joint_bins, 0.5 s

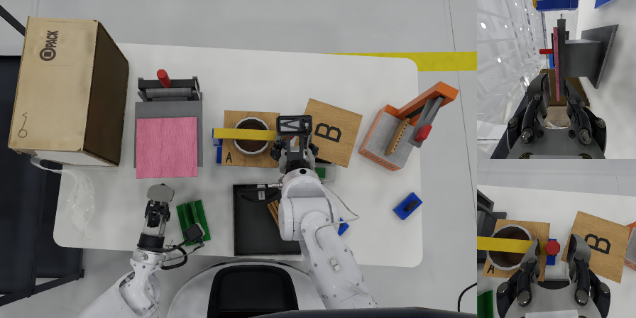R joints -65 -94 65 -96 -97 24 43, 495 -86 175, 82 1 -57, 1 -100 -1, 49. L joints 68 -49 -31 -80 159 44 -39, 379 220 115, 98 -21 0, 0 0 -100, 23. Camera 300 40 983, 17 0 -99, -3 -100 0

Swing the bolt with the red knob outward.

123 137 136 119 135 121 128 112 119 120 126 136 121 123 135 53
